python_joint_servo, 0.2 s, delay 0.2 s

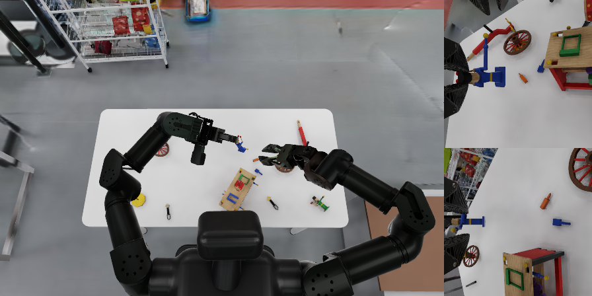R joints -102 -71 111 -118 103 -30 -14, 462 -145 208, 34 62 -71, -86 52 4, 28. L joints -73 28 -66 -73 -62 -61 -25, 530 -34 200, 18 -62 -77, 44 75 -50, 14. Camera 29 1 1346, 37 1 -93, 1 -100 -1
right.servo_j([-1.774, -1.234, 1.943, -2.061, 1.793, -0.524, -0.236])
right.gripper.move(0.028)
left.servo_j([-1.276, 0.481, -1.147, -1.278, -1.082, -1.069, -0.429])
left.gripper.move(0.014)

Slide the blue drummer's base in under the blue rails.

right.servo_j([-1.644, -1.220, 1.901, -1.986, 1.841, -0.367, -0.259])
right.gripper.move(0.027)
left.servo_j([-1.272, 0.452, -1.136, -1.204, -1.050, -1.078, -0.367])
left.gripper.move(0.000)
